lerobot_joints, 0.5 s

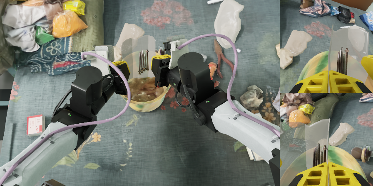R joints 33 92 49 20 -4 22, 385 5 177, 73 57 -39, 44 -82 -37, 0. L joints -23 75 35 18 2 -25, 364 99 184, 84 -40 -37, -24 -88 40, 0. Camera 1 7 875, 37 6 -93, 3 -100 -5
{"right_j1.pos": 33.3, "right_j2.pos": 91.7, "right_j3.pos": 48.6, "right_j4.pos": 20.4, "right_j5.pos": -4.3, "right_j6.pos": 21.9, "right_grip.pos": 0, "left_j1.pos": -22.9, "left_j2.pos": 74.7, "left_j3.pos": 34.9, "left_j4.pos": 17.7, "left_j5.pos": 2.1, "left_j6.pos": -24.9, "left_grip.pos": 0}

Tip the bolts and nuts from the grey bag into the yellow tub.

{"right_j1.pos": 34.8, "right_j2.pos": 91.7, "right_j3.pos": 40.1, "right_j4.pos": 38.8, "right_j5.pos": -1.3, "right_j6.pos": 17.2, "right_grip.pos": 0, "left_j1.pos": -25.5, "left_j2.pos": 74.3, "left_j3.pos": 25.9, "left_j4.pos": 36.5, "left_j5.pos": -2.1, "left_j6.pos": -19.6, "left_grip.pos": 0}
